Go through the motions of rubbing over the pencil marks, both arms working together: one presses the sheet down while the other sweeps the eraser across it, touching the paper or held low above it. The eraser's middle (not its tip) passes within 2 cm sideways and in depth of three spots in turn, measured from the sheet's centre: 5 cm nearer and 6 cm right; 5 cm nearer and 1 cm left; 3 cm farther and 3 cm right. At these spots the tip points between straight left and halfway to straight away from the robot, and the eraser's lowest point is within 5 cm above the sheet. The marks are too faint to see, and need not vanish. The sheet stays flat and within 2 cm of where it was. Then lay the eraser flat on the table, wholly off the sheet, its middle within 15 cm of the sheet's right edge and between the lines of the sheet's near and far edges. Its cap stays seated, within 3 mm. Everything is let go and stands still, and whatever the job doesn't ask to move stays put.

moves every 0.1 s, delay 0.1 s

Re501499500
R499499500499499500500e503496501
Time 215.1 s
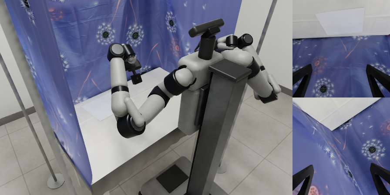C537 R580637542453563562412461472090e646651460 L470636482469582549418503444089e485634389

R498499500499498499500e507490503
R497499500498498498500e511485504
R495500499497497497500e514479506
R494501499496496496500e516473508
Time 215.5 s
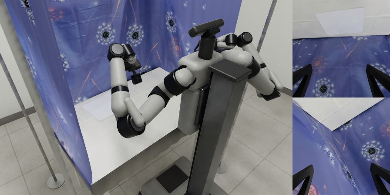C537 R579636543453564561412464471090e649647462 L470636482469582549418503444089e485634389

R492502499495495495500e517468510
R491502498495495495500e517463512
R489502498494495494500e516459514
R488503498494495493500e514454517
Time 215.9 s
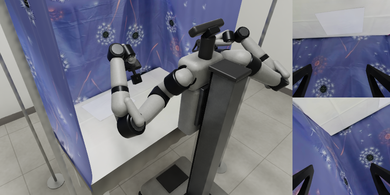C537 R576636543455571554411468467090e655634466 L470636482469582549418503444089e485634389

R487505499494494493500e511450520
R485507498493494492500e507447522
R484508498492494492500e502445525
R482509497493494491500e497443527
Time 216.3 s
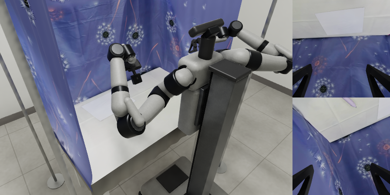C537 R571638543459579546411475462090e659615474 L470636482469582549418503444089e485634389

R481512497493495491500e491443528
R479514496492494491500e485444530
R478515496493494491500e479446531
R478516496494495491500e473449531
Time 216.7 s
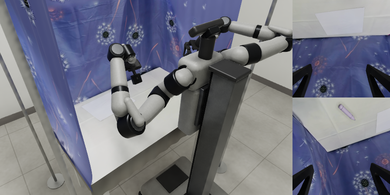C537 R563642542466587535411482458090e655593485 L470636482469582549418503444089e485634389

R477519493493495492500e467453530
R478520493494495491500e462456528
R475517494497494492500e459460528
R477523490495494492500e456465527
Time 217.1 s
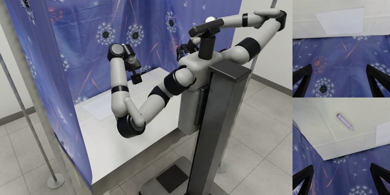C537 R554649540474593527413489453090e642575496 L470636482469582549418503444089e485634389

R478524489495495493500e454471525
R480525489496495493500e454476523
R482526487496495493500e454481520
R483525487496495494500e456486518
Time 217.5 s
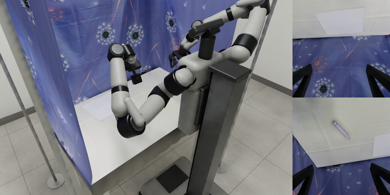C537 R546657537482596521416496446090e625563505 L470636482469582549418503444089e485634389

R485524487496496495500e459489515
R487522487497496496500e462493512
R489520487497497496500e466495510
R490517489497497497500e471497508
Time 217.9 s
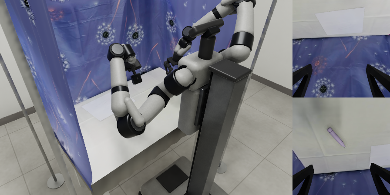C537 R540666532487598517419500441090e610559511 L470636482469582549418503444089e485634389

R492514491498498498500e477499506
R495511493499499499500e484500504
R497507495e491500503
R499504497e496501502
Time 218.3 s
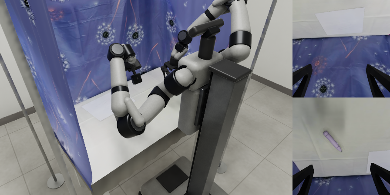C537 R537670530489598516422502438090e601558512 L470636482469582549418503444089e485634389

R500502498
hold
hold
R499501498
hold
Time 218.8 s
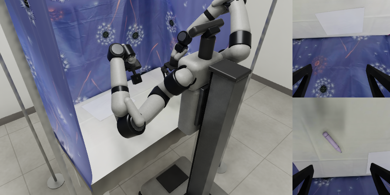C537 R537671529489598515422501438090e600558513 L470636482469582549418503444089e485634389

hold
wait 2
R499502504500499500500e498501503
R497509514501497501500e492505509
R494518528503494501500e485510518
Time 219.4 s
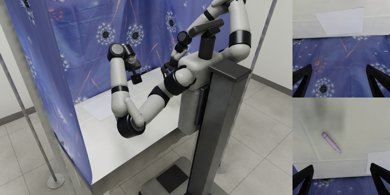C537 R536672530488598514422500438090e599559514 L470636482469582549418503444089e485634389

R494529536504491501500e478516526
R493538538504487502500e473522530
R494546536503483501500e471528532
R495550530502481500500e470534532
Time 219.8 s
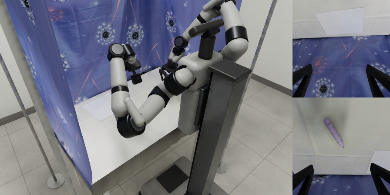C537 R533683545483597518432501427090e591565523 L470636482469582549418503444089e485634389

R495551521501479500500e472536529
R497550511500479500500e476537525
R498545504498481500500e480534519
R499535499498484500500e484527514
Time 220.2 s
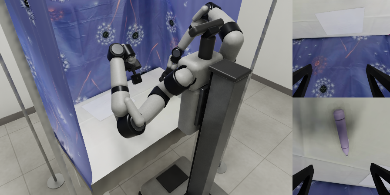C537 R531702554477596514454502411090e582578534 L470636482469582549418503444089e485634389

R500522498499490499500e490517508
R500509498499496499500e496507503
hold
R499499502
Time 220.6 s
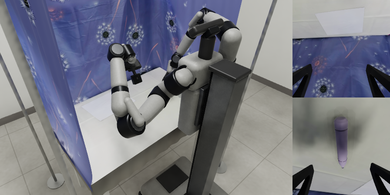C537 R531710553476597509464500407090e578585537 L470636482469582549418503444089e485634389

hold
hold
hold
hold
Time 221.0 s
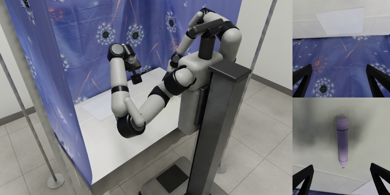C537 R531710553476597509465500407090e578585538 L470636482469582549418503444089e485634389

hold
R498512500e499511506
R498536498500499501500e499533515
R500545494e499540517
R504530494e500525510
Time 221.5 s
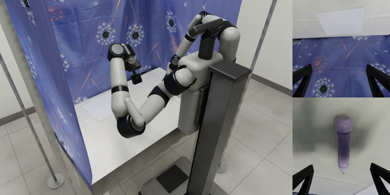C537 R530717553476597508467500406090e578590540 L470636482469582549418503444089e485634389

R500509499
R495497505
R497498503
R498499503
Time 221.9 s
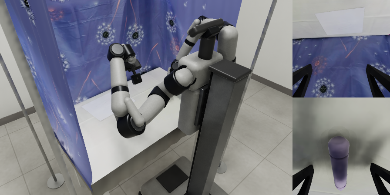C537 R531722551476597507466498406090e577596542 L470636482469582549418503444089e485634389

R498499502
R498499502
hold
hold
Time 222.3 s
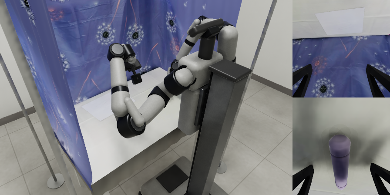C537 R531722552476597508466499406090e577596542 L470636482469582549418503444089e485634389

hold
R500499500501500500460 L500500500500500500460
R500499500501500500460 L500500500500500500460
R500500500500500500460 L500500500500500500460
R501501499500500499460 L500500500500500500460
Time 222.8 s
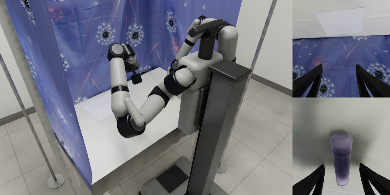C537 R531722553476597509466500406047e577596542 L470636482469582549418503444047e485634389

R501501499500500499462 L500500500500500500461
R500500499500500500478 L500500500500500500477
R500500500500500500481
R501501499499500500481
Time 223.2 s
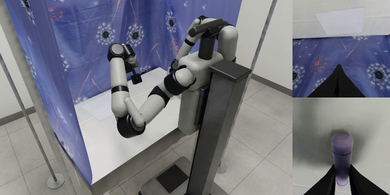C537 R531722553476597509466500406020e577596542 L470636482469582549418503444000e485634389

R500500500500500500481
hold
R488492497502497499490 L496504502
R476485495504495499490 L492508503499501499500
R470482494504494500490 L493509503
R468484494506492500490e497499500 L491509505499502499500
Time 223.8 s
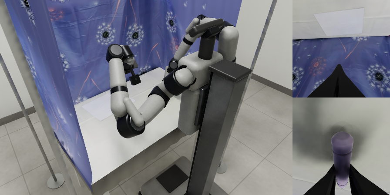C537 R525719552476596511470504405020e575594541 L468638482470582548418503444000e485634389

R470489495508490498490e497503502 L489512506499503499500
R469490495508490500490 L487512506499503499500
R471494494508490499490 L487513507499503499500
R467494496509489499490 L485515508498502499500
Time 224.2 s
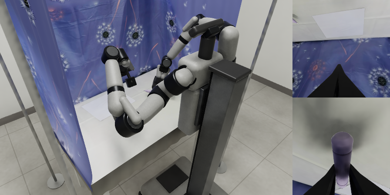C537 R513714549475595517482513402020e572594540 L464643484473584548416504446000e483633390

R473494498506492500490e490505498 L490510505
R477494497505493501490e493506500 L491509505499502500500e493502506
R481499499506494500490 L488513506499503499500e492502507
R485502498505495499490 L486513507499503500500
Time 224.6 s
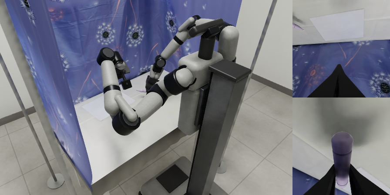C537 R502711548472593523493522403020e566595539 L459649487476586546415504448000e480633392

R485501496504495500490 L486510507500503500500
R487500497503496500490 L486515506499503499500
R487500499504496500490 L487514506499503499500
R486499498504496501490 L487514506498502499500
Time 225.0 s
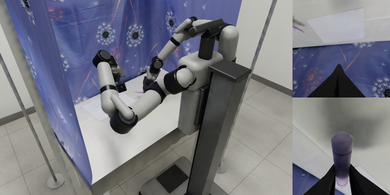C537 R496711547471592526500527404020e562596537 L454655489479586546413504451000e478632394

R486500497503496501490e495507500 L487513506498502499500
R486500497503496501490e495507500 L488514507498502499500
R487501498503496500490 L488514507499502499500
R488502498504496500490 L487515507499502499500
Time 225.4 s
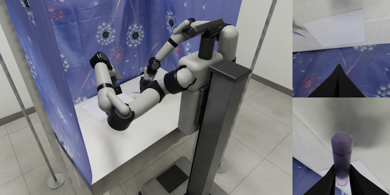C537 R491711546468591528504531405020e560598536 L449662491482588544411504454000e475630396

R486501497503496501490 L486515506499502499500
R486501496503496501490 L486516507498503499500
R486500497503496501490 L486517507498503499500
R486501496503496501490 L485518507498503500500
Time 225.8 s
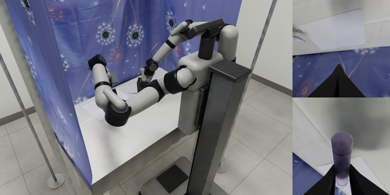C537 R486711545466589531509535407020e556600535 L444669494485589543410505457000e472627399

R486501496503496501490 L485521507498503499500
R486501496503496501490 L485524507497503499500
R486501497504496501490 L485527507497503498500
R486502496504496501490 L485530507497503498500
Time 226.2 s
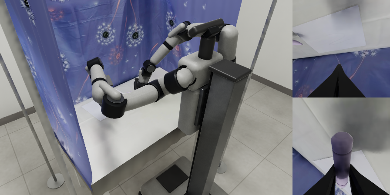C537 R481711544463587532514539409020e553601533 L437676497487590542408505461000e469621404

R487502496503496501490 L483532507496504498500
R488503496503496500490 L484535506495504498500
R489503496503497500490 L485535507496504499500
R493503496 L492525504497503499500e492483525
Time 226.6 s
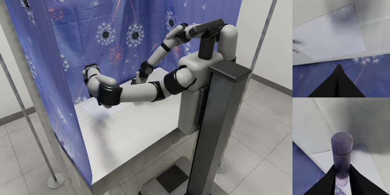C537 R475712543460585534518544412020e550603531 L430688501491592539407506464000e465615413

R494503496502498500490 L492526503497503499500e493484527
R493502499503497501490 L489526506498503499500
R494502499502497501490 L488518509499503501500
R495502498 L493528503
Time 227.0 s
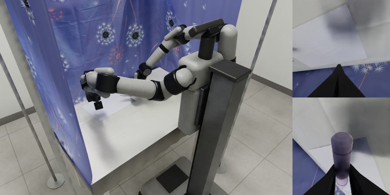C537 R472712541458584535520546413020e548604529 L425697503493593537406506467000e462611423

R494502499502498500490 L495537502e497503528
R494502498 L494537502e497502531
R495503496501498501490 L498530502
R498504498501498500490 L500524503
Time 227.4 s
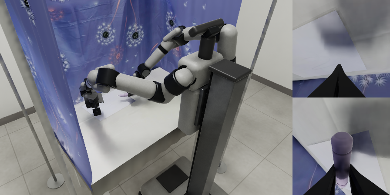C537 R470712540457583535522547415020e547605528 L422710504493593535406505468000e461613433

R498503501 L501522500
R498502500 L502515501e500498517
R498502499501499500490 L502510501e500494517
R499502499 L501508500
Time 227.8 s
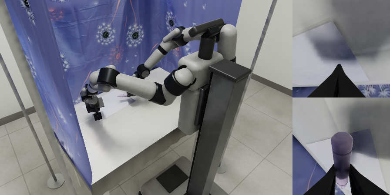C537 R469712540456582536522548415020e546606528 L422719503494594535406506467000e461616438

R499502499e501505503 L502505504
R499502500501499500490e502505503 L502507501
R500502500 L501506500
R500502502 L503506499e500498507
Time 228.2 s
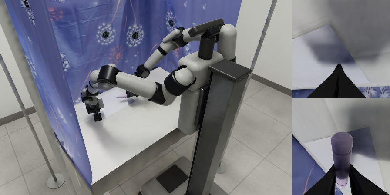C537 R468713539456582536524549416020e546607528 L422720503493594535405505468000e461615441

R499501501 L503504499e500497507
R499501500501499500490 L503505497
R499501501 L504505498
L503504498
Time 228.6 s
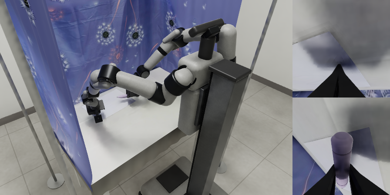C537 R468713539455582536524549416020e546608528 L423722503493593535405506468000e461615442

L502502498
L502502498
L502502498
L502502498
L502502499
L502502499
L502502498
L501501499
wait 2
R491504495 L500503499
R482507491 L500505499
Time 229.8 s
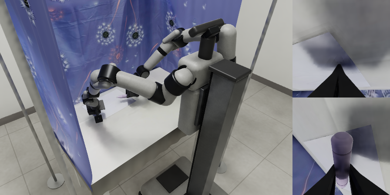C537 R467714539455582536524550417020e545609527 L423722503494593536405506468000e461615442

R477509480 L500505499
R474508471 L501504499
R475505466 L501504499
R476502465 L501504499
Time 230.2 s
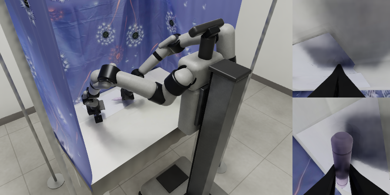C537 R458716534455581538523552418020e540614522 L423722503494593536405506468000e461615442

R477501468 L501504499
R476500471 L500504499
R480501478 L501504499
R482501483 L501504499
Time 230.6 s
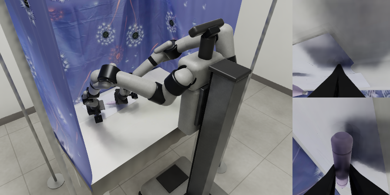C537 R449716525455581538524552418020e534619513 L423722503494593536405506468000e461615442

R486501494500498501490 L500504499
R488501501503496502490 L501504499
R489502512505494502490 L501504499
R488501521507493503490 L500504499
